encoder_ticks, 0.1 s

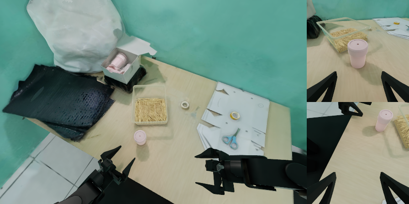R joints 8 55 47 -120 -19 27 25, 248 -127 141, 8 70 -71, 99 -13 -1, 75. L joints -15 -42 -58 96 24 19 25, 308 134 69, 77 -58 -26, -61 -80 0, 73. Torso joints 220. Base. Camera 218 27 645, 50 0 -87, 0 -100 0
2143,2677,2577,683,1830,2357,2331,75,1880,1573,1385,3137,2319,2264,2329,73,220,0,0,2048

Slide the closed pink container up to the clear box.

done
